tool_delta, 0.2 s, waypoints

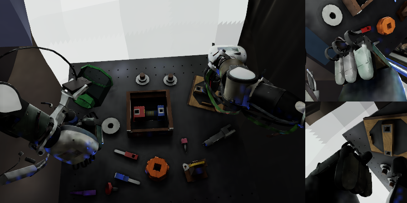R 165 630 431, -55 81 17, -29 0 -96, 41, tips 40 104 67, 42 37 74, 23 74 2, 36 73 -13, 47 71 -29. L -173 598 279, -19 83 52, 75 46 -47, 52, tips 34 -111 79, 31 -31 82, 25 -73 17, 41 -70 5, 56 -67 -8. Camera 690, 0 86 50, 100 0 0

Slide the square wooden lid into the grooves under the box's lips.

R504500506500500499498t500500500i500500500 L500500500500500500497t500499500i500500500
